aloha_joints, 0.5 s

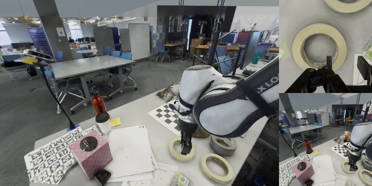R joints 19 28 -8 -119 6 146 -27, 576 121 81, 0 1 -100, -57 82 1, 47. Camera 428 455 517, 71 -54 -46, -63 -78 -5
[0.337, 0.492, -0.132, -2.071, 0.110, 2.554, -0.477, 0.54]

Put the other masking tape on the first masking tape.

[0.330, 0.561, -0.117, -2.050, 0.114, 2.598, -0.473, 0.54]
